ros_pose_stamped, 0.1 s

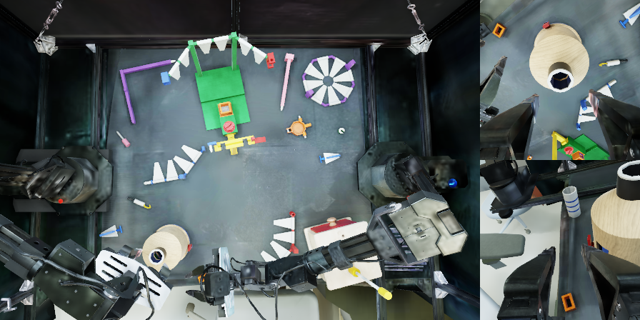R -265 120 139, -18 93 -32, 96 10 -24, 28. L -186 194 216, 0 1 -100, 51 86 0, 55. Camera -20 6 857, 9 -2 -100, -1 -100 2
right_pose: {position: {x: -0.2655, y: 0.1200, z: 0.1387}, orientation: {x: -0.594, y: -0.553, z: -0.311, w: 0.495}}
right_gripper: {position: 0.0280}
left_pose: {position: {x: -0.1859, y: 0.1942, z: 0.2161}, orientation: {x: -0.262, y: -0.965, z: -0.003, w: 0.003}}
left_gripper: {position: 0.0549}

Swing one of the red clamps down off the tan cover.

right_pose: {position: {x: -0.2614, y: 0.1120, z: 0.1217}, orientation: {x: -0.595, y: -0.549, z: -0.332, w: 0.483}}
right_gripper: {position: 0.0272}
left_pose: {position: {x: -0.1860, y: 0.1940, z: 0.2161}, orientation: {x: -0.262, y: -0.965, z: -0.003, w: 0.003}}
left_gripper: {position: 0.0544}
